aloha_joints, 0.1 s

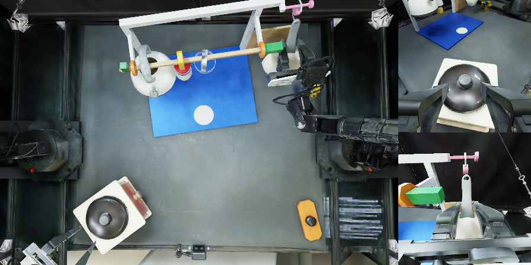R joints -20 -2 61 -113 73 153, 281 -245 180, 99 15 -5, 15 -99 -2, 30. L joints -81 6 20 45 103 -134, -221 285 185, 61 -60 -52, -70 -71 -1, 46. Camera 3 -10 870, 6 1 -100, 0 -100 -1
[-1.412, 0.113, 0.349, 0.779, 1.798, -2.335, 0.73, -0.352, -0.041, 1.062, -1.965, 1.278, 2.668, 0.47]

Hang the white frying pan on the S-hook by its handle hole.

[-1.412, 0.113, 0.349, 0.779, 1.798, -2.335, 0.75, -0.354, -0.040, 1.061, -1.963, 1.272, 2.669, 0.22]
